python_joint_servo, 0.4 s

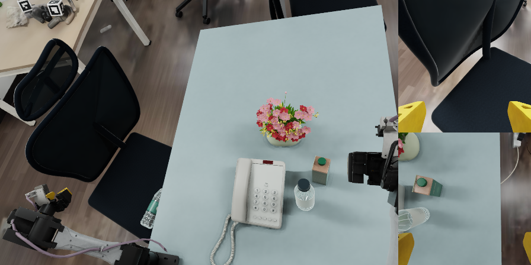R joints -12 76 98 -85 -6 -10, 269 -345 318, 47 2 -88, 1 -100 -2, 94. L joints 83 131 84 -3 55 43, 193 802 51, 85 26 -45, 31 -95 3, 69. Camera 3 -203 974, 43 37 -82, 18 -93 -33
right.servo_j([-0.204, 1.320, 1.703, -1.476, -0.109, -0.172])
right.gripper.move(0.094)
left.servo_j([1.450, 2.293, 1.460, -0.057, 0.965, 0.753])
left.gripper.move(0.069)

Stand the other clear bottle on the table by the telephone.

left.servo_j([1.356, 2.109, 1.265, -0.173, 0.755, 0.974])
left.gripper.move(0.070)
